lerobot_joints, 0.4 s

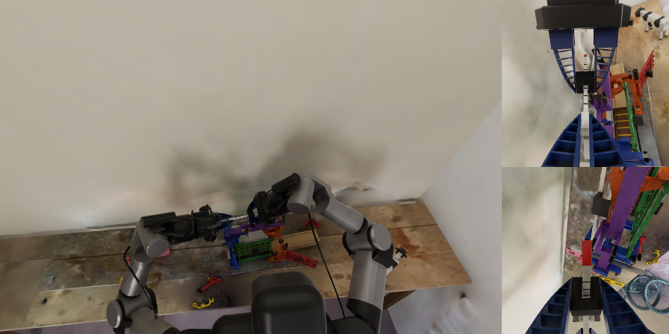R joints -94 -51 40 -92 -96 83 49, 435 25 332, 25 52 -81, -91 -17 -39, 30. L joints -47 60 6 -112 102 78 133, 409 101 360, 34 -83 -45, -91 -17 -39, 8. Camera -65 41 1203, 65 -4 -76, -9 -100 -3
{"right_j1.pos": -93.7, "right_j2.pos": -50.9, "right_j3.pos": 39.7, "right_j4.pos": -92.3, "right_j5.pos": -96.3, "right_j6.pos": 82.8, "right_j7.pos": 49.3, "right_grip.pos": 29, "left_j1.pos": -46.5, "left_j2.pos": 59.6, "left_j3.pos": 6.0, "left_j4.pos": -112.4, "left_j5.pos": 102.5, "left_j6.pos": 77.7, "left_j7.pos": 133.1, "left_grip.pos": 8}

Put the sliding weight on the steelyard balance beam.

{"right_j1.pos": -94.0, "right_j2.pos": -50.5, "right_j3.pos": 39.8, "right_j4.pos": -92.3, "right_j5.pos": -96.2, "right_j6.pos": 82.7, "right_j7.pos": 49.6, "right_grip.pos": 42, "left_j1.pos": -46.6, "left_j2.pos": 59.6, "left_j3.pos": 6.0, "left_j4.pos": -112.4, "left_j5.pos": 102.5, "left_j6.pos": 77.7, "left_j7.pos": 133.1, "left_grip.pos": 0}
